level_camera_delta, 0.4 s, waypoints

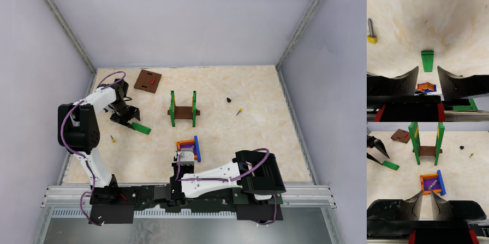R -19 746 245, -1 29 96, 100 2 0, 22. L -271 821 448, 0 100 0, 40 0 91, 54. Camera 862, -2 88 48, 100 3 0

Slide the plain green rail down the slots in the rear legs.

R500500500500500500501 L500513500500500500501
